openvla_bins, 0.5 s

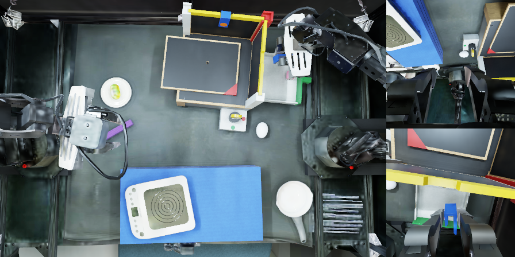R 239 -197 709, -4 3 100, -7 -100 3, 19. L -163 9 544, 59 13 79, 14 -99 6, 38. Camera 848, 2 -8 -100

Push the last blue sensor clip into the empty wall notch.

112 147 88 139 85 86 0 167 122 121 132 161 175 206
